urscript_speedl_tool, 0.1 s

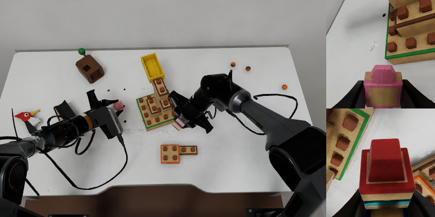R 50 736 315, -35 94 -4, 72 24 -66, 31. L -166 742 370, 53 55 65, 38 53 -76, 31. Camera 850, -1 90 44, 100 1 0

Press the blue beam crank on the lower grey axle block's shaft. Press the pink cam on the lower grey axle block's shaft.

speedl(in_tool([0.114, -0.024, -0.016, -0.02, -0.18, 0.71]), a=5) # right
rq_move(255) # right
speedl(in_tool([0.066, 0.061, 0.030, -0.27, 0.45, -0.47]), a=5) # left
rq_move(255) # left
